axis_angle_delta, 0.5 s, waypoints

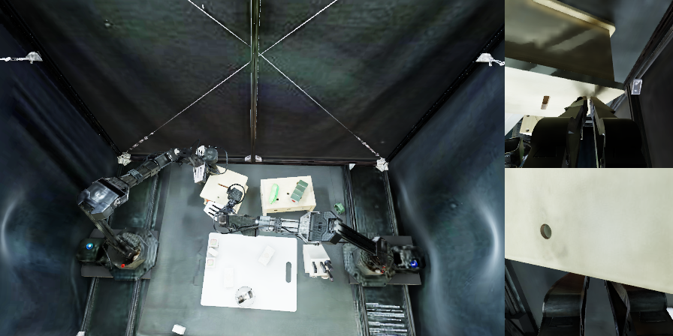R 172 146 51, 42 36 -83, -30 -81 -50, 10. L 320 143 120, 2 -68 -73, 100 4 -1, 0. Camera -206 -7 1256, 44 1 -90, 2 -100 1

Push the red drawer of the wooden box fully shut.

right position: 0.8 -0.3 0.1; rotation: -0.73 -0.57 0.37 0.1; gripper: 1.0
left position: -0.2 0.3 -0.9; rotation: 0.81 0.17 -0.56 1.2
